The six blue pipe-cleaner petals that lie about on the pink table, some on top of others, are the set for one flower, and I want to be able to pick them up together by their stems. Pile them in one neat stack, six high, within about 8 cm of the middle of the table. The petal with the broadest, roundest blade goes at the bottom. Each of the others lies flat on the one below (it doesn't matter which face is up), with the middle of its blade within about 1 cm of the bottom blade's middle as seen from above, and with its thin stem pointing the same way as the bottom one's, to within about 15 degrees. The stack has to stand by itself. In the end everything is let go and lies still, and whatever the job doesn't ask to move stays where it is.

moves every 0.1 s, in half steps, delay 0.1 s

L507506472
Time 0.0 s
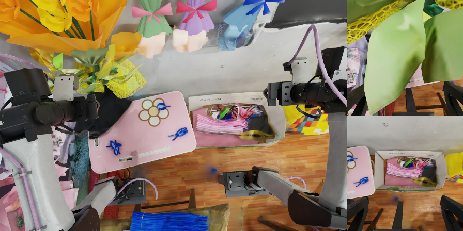C574 R586637311496589546600500508090 L428637299499589545600498507090

L515510443
L526534411
L536546392
L540576406
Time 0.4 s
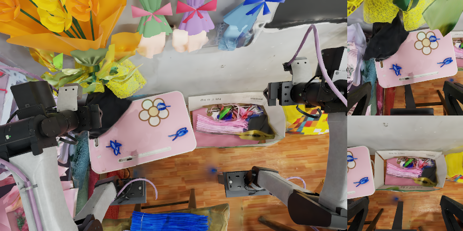C574 R586637311496589546600500508090 L431641291499590544600497507090

L539592433
L537602471502482501500
L532600495503464503500
L529592518506446502500
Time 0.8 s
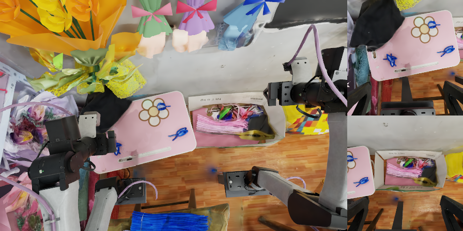C574 R586637311496589546600500508090 L439658277500591542600498506090

L522590530510432503500
L522594546510420503495
L525598559513414503495
L527594571514414501494
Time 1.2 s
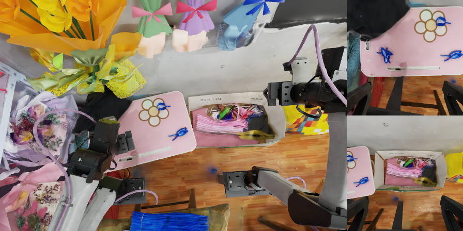C574 R586637311496589546600500508090 L447677279489592537596501527087

L529586575519416502500
L530572581522422502495
L533562581523428500500
L534556585521432499495
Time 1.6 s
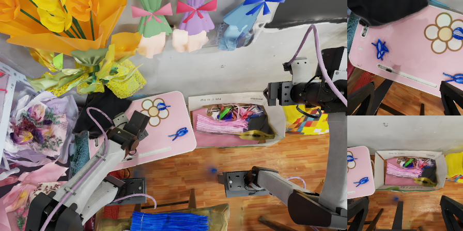C574 R586637311496589546600500508090 L453695288473592528581506558081

L541550590521436499500
L544552592517436501495
L542556588514438501500
L539560586510436503495
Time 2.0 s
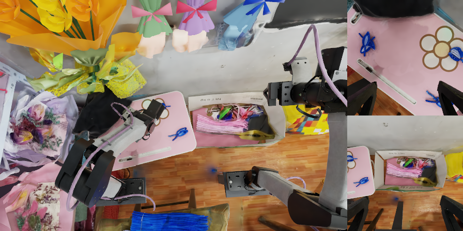C574 R586637311496589546600500508090 L460706301466591522560503580075

L535562580506436505500
L532560575503438505495
L525558564498440506500
L515554551494444508500
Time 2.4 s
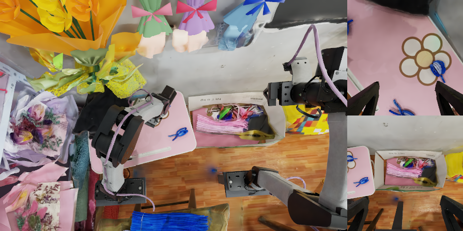C574 R586637311496589546600500508090 L470718318462591517534497594069

L513552541489446507500
L505558535487456507500
L501564534485466509500
L498574532484478510500
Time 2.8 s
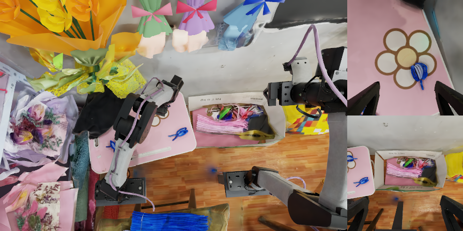C574 R586637311496589546600500508090 L477727332461591511512494599068

L498582532482488509500
L488582518481492510500
L481578508482494509500
L474550487481496510500
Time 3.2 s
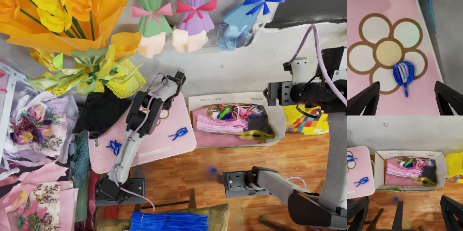C574 R586637311496589546600500508090 L480740343460591508507494600068

L475526477482496509500
L479506472485498509500
L480502474487498507500
L480504474487498507500
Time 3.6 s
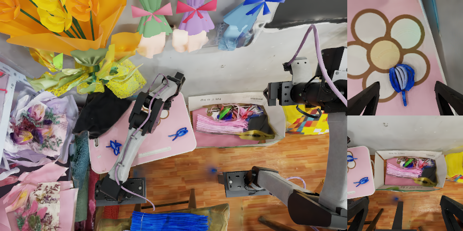C574 R586637311496589546600500508090 L479744344459591506506496600068

L480504474487498507500
L480504476488498508500
L484504482491498505500
L490504487493498505500
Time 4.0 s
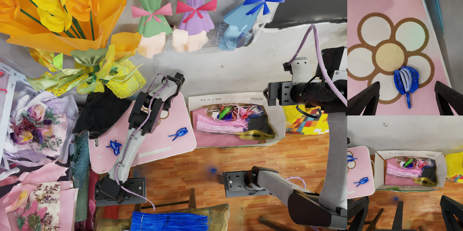C574 R586637311496589546600500508090 L478744342458591503505499600068

L495504493
hold
hold
hold
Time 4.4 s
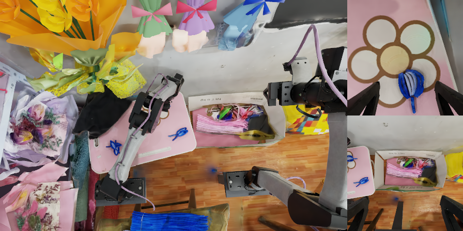C574 R586637311496589546600500508090 L477745340456590500504502600068

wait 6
L502516504
L505536507503502500500
L508552506
L506562505504502498500
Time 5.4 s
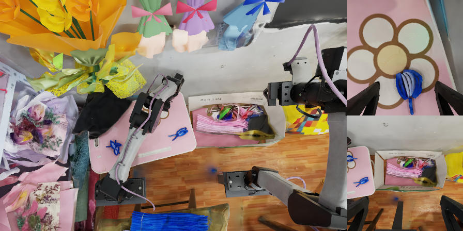C574 R586637311496589546600500508090 L477747341456590500504502600068

L507550508
L507534511
L508520512505500497500
L509514515
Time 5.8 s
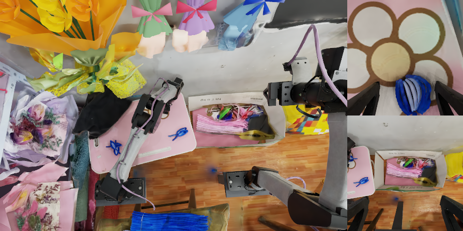C574 R586637311496589546600500508090 L477755340456590500504502600068

L507510511
L505510504
L503508500
L502508501
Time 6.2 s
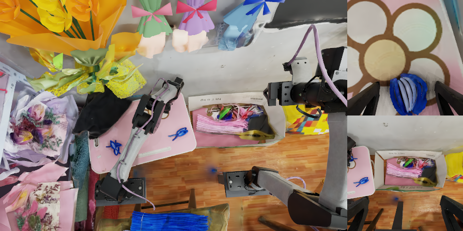C574 R586637311496589546600500508090 L477756342457590501504501600068

L502508501501500498495
L503508500501500498495
L504508501501500498492
L504506501501500498492
L502506501501500498492
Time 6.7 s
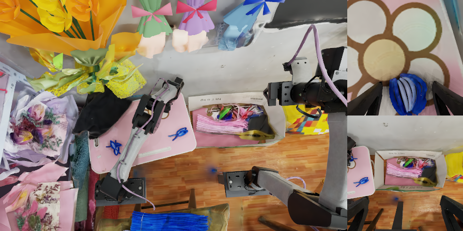C574 R586637311496589546600500508090 L477757342457590502504500600060

L502504501501500498492
L502502501500500500492
L501500498500500500492
L500500497497500500492
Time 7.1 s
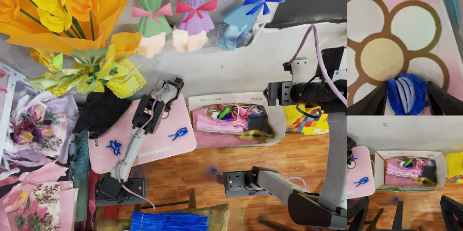C574 R586637311496589546600500508090 L477757342457590502504499600048

L500500497500500500492
L500498497500500500492
L500498497500500500492
L498500499500500500495
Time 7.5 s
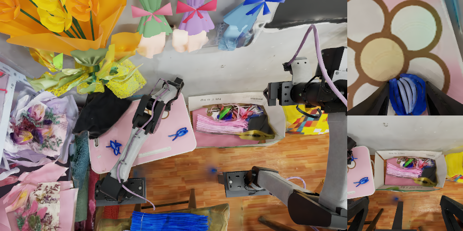C574 R586637311496589546600500508090 L477757342457590502504500600043

L500500497500500500506
L495474493500502500500
L493448489498504499500
L488432480497508500500
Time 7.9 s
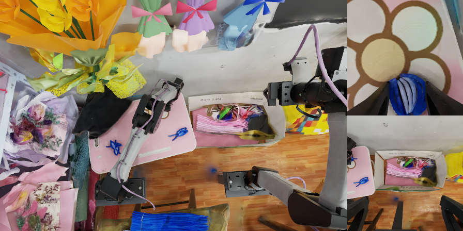C574 R586637311496589546600500508090 L477757341456590502504500600043

L492414488503510497500
L493406497511512493500
L492410501515514491500
L487426494515516491500
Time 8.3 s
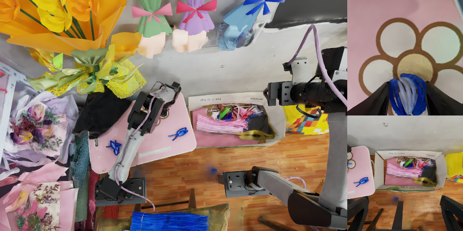C574 R586637311496589546600500508090 L472750331454589497507507600043

L480442489513516493500
L471454482512516494500
L467458481515516494500
L464464478515516494500
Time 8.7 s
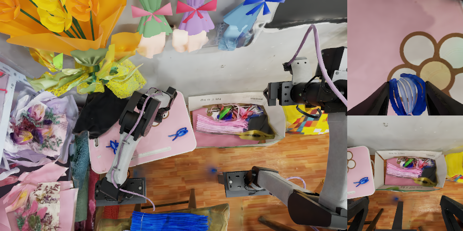C574 R586637311496589546600500508090 L466745321455589499513508599043

L462470480518518494500
L461482478518520494500
L459494474518520494500
L467512486518516494500
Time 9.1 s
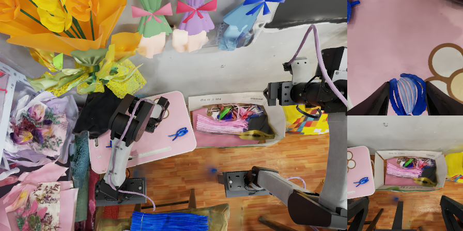C574 R586637311496589546600500508090 L457744307456590501520509598043

L476526501519512495500
L494530529519510495500
L503532541518508497500
L505534538513506497500
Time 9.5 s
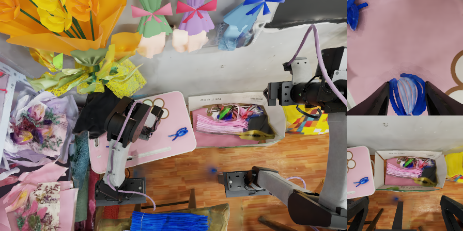C574 R586637311496589546600500508090 L453749301458590506524505597043

L502532530508504499500
L503522528508502499500
L503516528508502499500
L501510527507502501500
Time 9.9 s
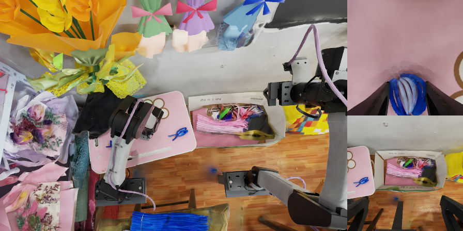C574 R586637311496589546600500508090 L453754302458591508525503597043

L501508524506502499500
L500506523
L499504520
L499502520
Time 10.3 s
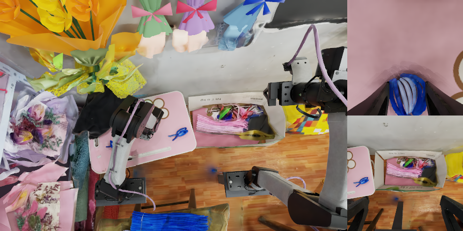C574 R586637311496589546600500508090 L453755303459591510525501597043

L500500518
L500500518
L500500518
L500500516
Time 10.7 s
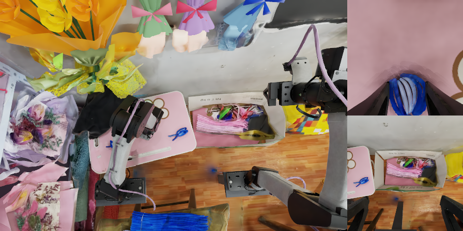C574 R586637311496589546600500508090 L453755304459591510526501597043

L498500509
L497500503
hold
hold
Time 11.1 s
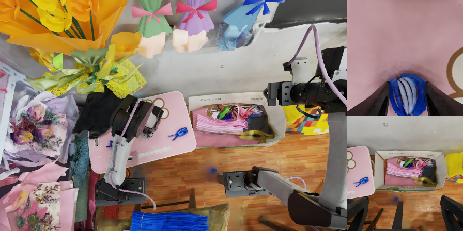C574 R586637311496589546600500508090 L453755305459591511526500596043

hold
hold
L500500500500500500524
L500500500500500500524
L500500500500500500515
